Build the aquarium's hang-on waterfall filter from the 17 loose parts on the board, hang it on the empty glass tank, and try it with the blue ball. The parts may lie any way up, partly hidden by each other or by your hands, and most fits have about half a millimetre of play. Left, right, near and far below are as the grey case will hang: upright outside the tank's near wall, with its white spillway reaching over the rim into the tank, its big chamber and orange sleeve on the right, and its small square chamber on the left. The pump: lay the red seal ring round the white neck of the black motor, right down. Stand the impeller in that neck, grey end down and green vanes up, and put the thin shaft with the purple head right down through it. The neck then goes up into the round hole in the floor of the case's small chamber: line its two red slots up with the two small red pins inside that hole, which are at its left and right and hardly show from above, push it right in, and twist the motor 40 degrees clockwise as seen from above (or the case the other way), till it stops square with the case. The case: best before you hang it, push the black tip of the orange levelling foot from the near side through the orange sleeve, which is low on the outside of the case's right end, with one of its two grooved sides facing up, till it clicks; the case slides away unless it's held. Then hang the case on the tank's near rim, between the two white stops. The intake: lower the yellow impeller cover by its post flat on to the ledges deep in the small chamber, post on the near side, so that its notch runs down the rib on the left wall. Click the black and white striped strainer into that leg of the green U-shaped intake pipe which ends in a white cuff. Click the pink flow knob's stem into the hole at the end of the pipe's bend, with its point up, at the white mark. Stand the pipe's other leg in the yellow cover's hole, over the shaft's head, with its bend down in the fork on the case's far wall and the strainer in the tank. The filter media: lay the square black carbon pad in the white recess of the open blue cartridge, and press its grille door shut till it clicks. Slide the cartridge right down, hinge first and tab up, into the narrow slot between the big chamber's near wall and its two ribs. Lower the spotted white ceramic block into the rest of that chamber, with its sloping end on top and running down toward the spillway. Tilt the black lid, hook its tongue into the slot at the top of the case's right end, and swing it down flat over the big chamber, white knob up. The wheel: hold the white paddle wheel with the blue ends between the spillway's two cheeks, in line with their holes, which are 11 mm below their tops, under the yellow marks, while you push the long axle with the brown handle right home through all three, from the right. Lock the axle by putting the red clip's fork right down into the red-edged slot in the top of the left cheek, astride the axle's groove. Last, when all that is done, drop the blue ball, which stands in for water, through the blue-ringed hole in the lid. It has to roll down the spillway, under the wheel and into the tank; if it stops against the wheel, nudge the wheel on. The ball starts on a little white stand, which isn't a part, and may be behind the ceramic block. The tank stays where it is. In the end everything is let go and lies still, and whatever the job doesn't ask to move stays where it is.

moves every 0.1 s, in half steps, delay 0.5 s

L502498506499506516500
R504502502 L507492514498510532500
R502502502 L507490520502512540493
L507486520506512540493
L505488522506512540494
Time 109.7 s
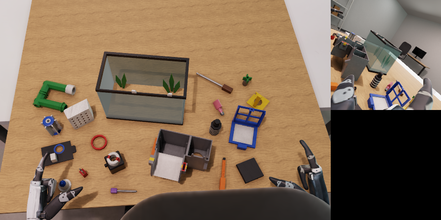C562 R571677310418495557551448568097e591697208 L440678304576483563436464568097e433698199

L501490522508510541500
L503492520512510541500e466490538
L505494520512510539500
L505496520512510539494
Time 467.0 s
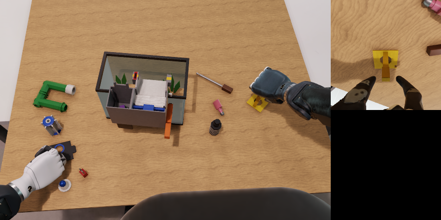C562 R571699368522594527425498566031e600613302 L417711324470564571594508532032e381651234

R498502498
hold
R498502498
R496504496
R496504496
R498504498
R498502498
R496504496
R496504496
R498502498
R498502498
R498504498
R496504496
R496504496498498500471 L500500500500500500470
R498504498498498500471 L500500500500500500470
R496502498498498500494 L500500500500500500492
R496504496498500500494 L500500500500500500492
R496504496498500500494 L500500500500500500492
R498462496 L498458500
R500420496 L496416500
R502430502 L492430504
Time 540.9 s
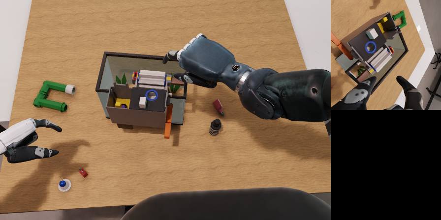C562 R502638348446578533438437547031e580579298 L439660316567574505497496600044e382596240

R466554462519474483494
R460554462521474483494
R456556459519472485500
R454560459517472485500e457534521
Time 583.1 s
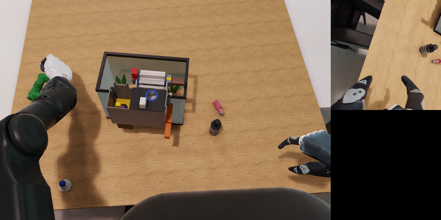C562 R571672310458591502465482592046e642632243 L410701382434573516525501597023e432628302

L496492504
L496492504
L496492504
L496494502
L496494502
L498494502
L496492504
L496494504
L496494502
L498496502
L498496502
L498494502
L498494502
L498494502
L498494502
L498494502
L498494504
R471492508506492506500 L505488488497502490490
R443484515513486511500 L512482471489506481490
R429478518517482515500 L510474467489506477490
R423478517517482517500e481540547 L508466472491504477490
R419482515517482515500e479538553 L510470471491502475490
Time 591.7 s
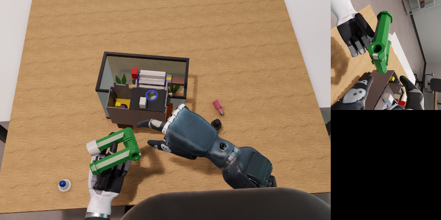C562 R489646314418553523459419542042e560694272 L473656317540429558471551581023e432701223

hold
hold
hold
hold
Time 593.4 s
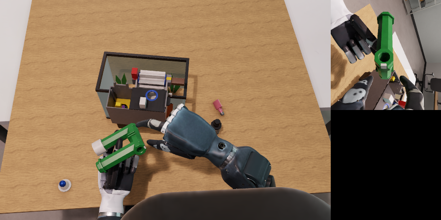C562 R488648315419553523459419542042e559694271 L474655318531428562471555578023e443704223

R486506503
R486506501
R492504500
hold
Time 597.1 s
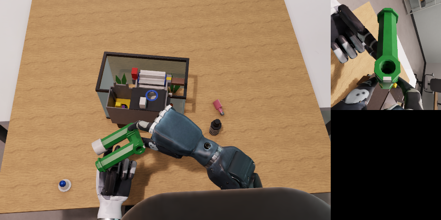C562 R483652316419553523459419541024e556695268 L472658315530427562471554579039e442704217

L495514490e514498475
L495514490e518498473
L496512494
L498508498
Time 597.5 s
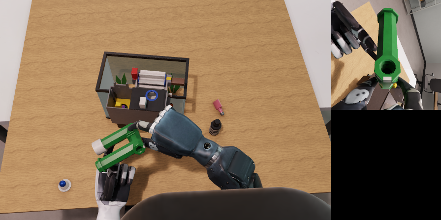C562 R483652316418553523459419541024e556695268 L472661312531427562471554579039e443703212

hold
hold
hold
hold
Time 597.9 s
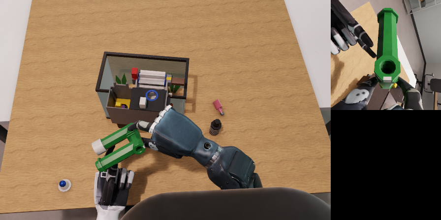C562 R483652316418553523459419541024e556695268 L471663310530428562471555578039e445703208

hold
hold
hold
hold
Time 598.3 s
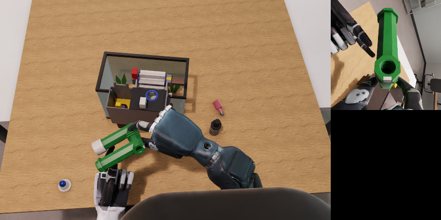C562 R483652316418553523459419541024e556695268 L471664310530428563471556578039e444703207

L478502493501500516500
L457502485504498530500
L443504481504496540506
L445508479501498542506
R523504491509496489490 L447508479501498542506
R545508483519492477490 L445510481501498542505
R563514490526494470490 L447508481501498542505
R566516498526496468490e602468538 L445508481503498542500
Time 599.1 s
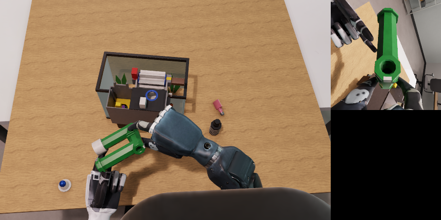C562 R483652316418553523459419541024e557695268 L466664309538431562464551578040e438701205

R566516504526498468490e606460539 L447510481504500540500
R568516510526498466490 L445510481502498540500
R567514514526498466490 L445508479501498542500
R565514518526496468490 L445506479501498542500
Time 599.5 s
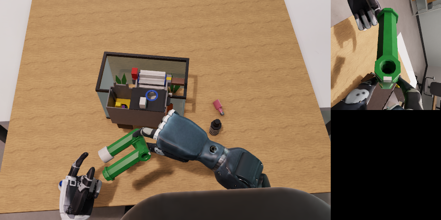C562 R487653313422558523450420534024e563694270 L456666305554443561451538579044e422694200

R565512524526496468490e603432526 L467506488500498526500e483474477
R564512530524498467490e605422524 L488504495499500510500e507500486
R570512538526500466490
R570510542526500468490
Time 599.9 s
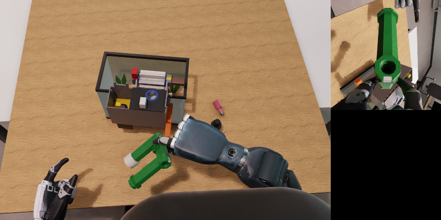C562 R498657312434569530433428519024e580688276 L445667301567458561443522579045e411684195

R564512542524498467490e583412511
R561510544524496469490e581404511
R571504556528498468490
R570502562528500468490 Le512508495
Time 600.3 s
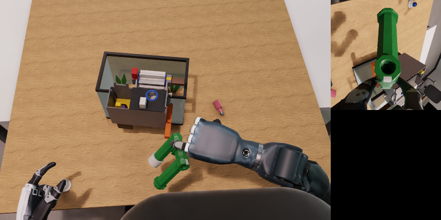C562 R509660314448576539419442504024e597677281 L440668299573468561440513579045e406679192

R562506560524498469490e562378510 Le514510495
R566500564526498468490e554366509
R568486574530502470490
R556478570525502478490
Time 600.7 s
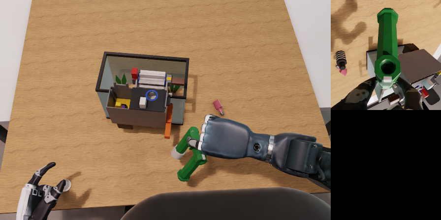C562 R519663320461578549409460492024e610663283 L440668299573468561440513579045e407680191

R539484552519500483490e512426507
R528486536513500487490
R516488529510500493490
R511500523510500497490
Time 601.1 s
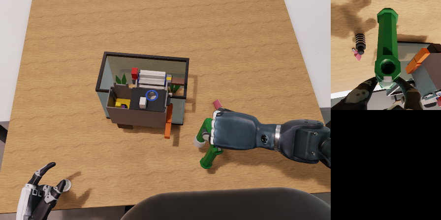C562 R531668331477576560403484482024e619643285 L439668299573468561440513579045e408681191

R509514515504500496490e502472502
R507514508e500464504
R509496519506502496490
R507486524510502499490
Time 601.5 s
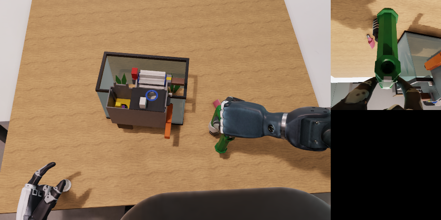C562 R535668336482574565402494480024e621633286 L439668299573468561440513579045e408681191

R507502516506500496490
R505508512e496470506 Le508506496
R504504508e498470506 Le508506496
R503486512506500498490
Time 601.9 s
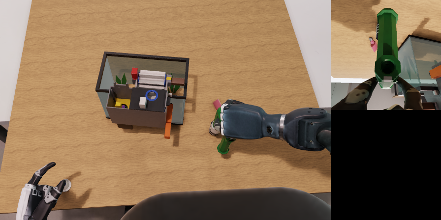C562 R537672337484574565402497479024e621630286 L439668299573468561440513579045e408681191

R503488510
R504494506
R506496506
R506496506
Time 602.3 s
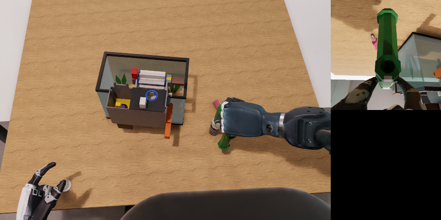C562 R537674339484573567402499479024e621628287 L440668299573469561440513579045e409681191

R504496506
R504496506
R504496506
R504496506
R504496506
R502496504
R502496502
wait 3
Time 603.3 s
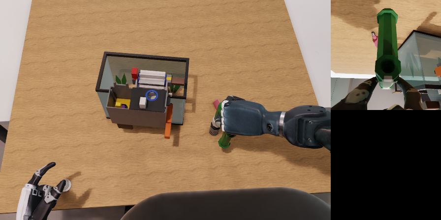C562 R538673340485572568402499479024e620626287 L439668299573468561440513579045e409681191

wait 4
R500504506502502502490
R501508510
R502510508
R500508502e498486504
R496506498e496484504
R496494500
R496496500
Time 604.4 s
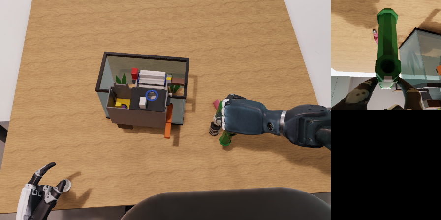C562 R538672341485570570402500480024e621625287 L440668299573468561440513579045e409681191

hold
hold
hold
hold
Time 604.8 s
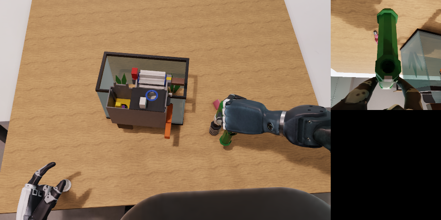C562 R539674342486571569402500480024e620624287 L440668299573468561440513579045e409681191

hold
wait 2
R500504498
R500506498
R500508498
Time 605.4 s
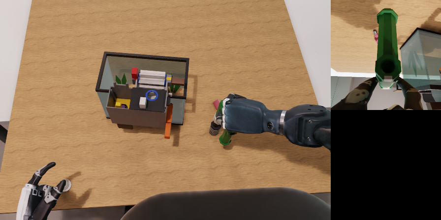C562 R538674342485571569402499480024e620624288 L440668299573468561440513579045e409681191

R500508498e498486502
R500510498e496482504
R502508500
R502508500
R502512498
R500518496
R500522496
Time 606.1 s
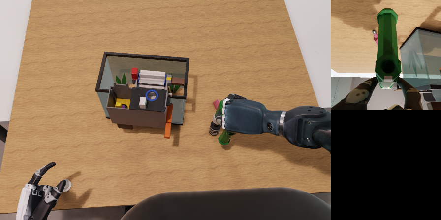C562 R538674342485570570402499481024e620623288 L440668299573468561440513579045e409681191

R500528494e494496506
R500500500500500500490
R500500500500500500490
hold
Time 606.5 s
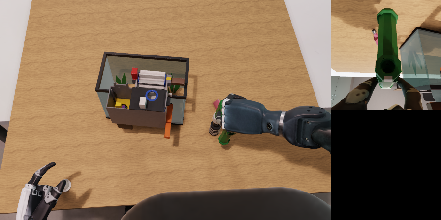C562 R538674342485570570402498480024e620622288 L440668299573468561440513579046e409681191

R504508498
R502506498
R504506496496500498490
R508506493494500498490
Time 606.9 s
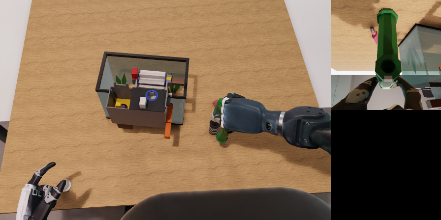C562 R537674343484568571402497481024e619621289 L440668299573468561440513579046e409681191

R508506493494500496490
R509508491494500496490
R506506492494500496490
R508506493494500496490e498480502
R506506494e498482502
R504502498
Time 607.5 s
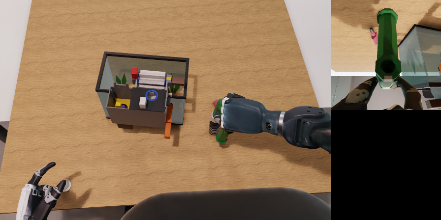C562 R537674343483569570402496481024e619620289 L440668299573468561440513579046e409681191

hold
R502506496
R502506496
R504506496
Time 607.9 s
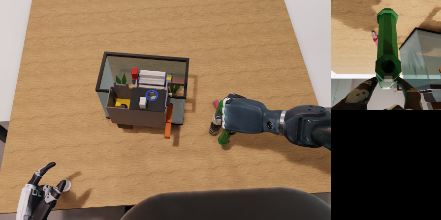C562 R538674342485571568402497481024e619618289 L440668299573468561440513579046e409681191

R504506496
R502506496
R504506496
R504506496
R502506496
R502506496
R504506496
R504506496
R504506498
R504506498
R502506496
R502506496
R504506498
R504506498
R504506496
R502506496
R504506498
R504506498
R504506496
R502502496
R502500496
R502500496
hold
R502500496
R502502496
R502502498
R504502498e498490500
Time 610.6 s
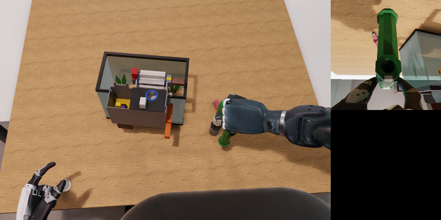C562 R538674341485572568402497481024e619618289 L440668299573468561440513579046e409681191

R504502498e498490500
hold
hold
hold
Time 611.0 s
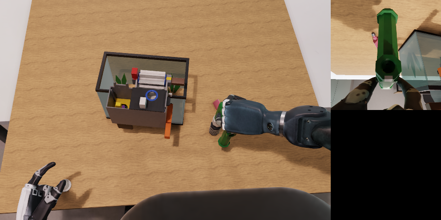C562 R538674341485572568402497481024e619617289 L440668299573468561440513579046e409681191

hold
hold
R498494500
R498490500
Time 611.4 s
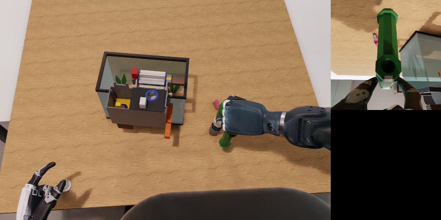C562 R539675341486572567402498481024e618616289 L440668299573468561440513579046e409681191

R498486502504498500490
R498484502508496502490
R498494502506496502490
R500504500
R500510502
